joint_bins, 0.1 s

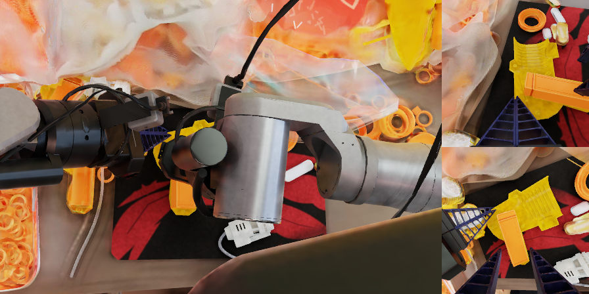R joints -37 -19 55 -107 -29 87 9, 272 32 69, 20 20 -96, -45 -85 -27, 45. L joints -64 47 -100 -73 -26 -26 16, 345 60 24, -1 -69 -72, -100 1 0, 2. Camera 154 20 915, 17 -4 -98, -24 -97 0

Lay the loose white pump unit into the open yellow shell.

137 126 127 120 134 131 141 112 128 128 128 128 128 128 128 0
